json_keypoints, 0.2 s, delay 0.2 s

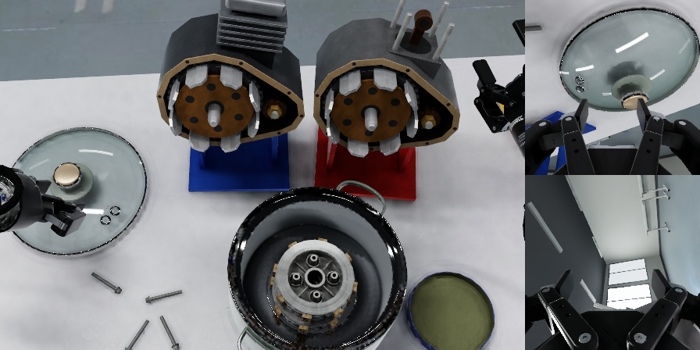R 645 -235 258, 93 34 13, 4 27 -96, 87. L 473 375 90, 46 -17 -87, 51 85 10, 61. Camera 96 67 902, 46 1 -89, 3 -100 0
{"right": {"points": [533.6, -276.1, 241.6, 643.0, -249.6, 309.4, 647.2, -220.3, 206.2]}, "left": {"points": [418.3, 395.2, 194.3, 494.2, 409.2, 93.9, 452.8, 340.4, 85.5]}}

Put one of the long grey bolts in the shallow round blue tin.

{"left": {"points": [411.6, 388.4, 192.6, 481.9, 388.4, 88.7, 428.6, 339.4, 78.4]}}
